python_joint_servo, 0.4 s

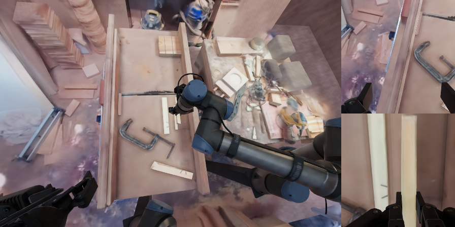R joints -40 -120 -81 -69 90 61, 539 43 146, 1 0 -100, -21 -98 0, 19. L joints -44 -54 -111 -84 71 40, 371 462 427, 47 2 -88, 3 -100 -1, 88. Camera 386 237 839, 23 -21 -95, -28 -95 14
right.servo_j([-0.698, -2.093, -1.408, -1.205, 1.568, 1.071])
right.gripper.move(0.019)
left.servo_j([-0.768, -0.936, -1.938, -1.464, 1.246, 0.693])
left.gripper.move(0.088)

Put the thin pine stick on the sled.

right.servo_j([-0.637, -2.366, -1.072, -1.271, 1.568, 1.132])
right.gripper.move(0.000)
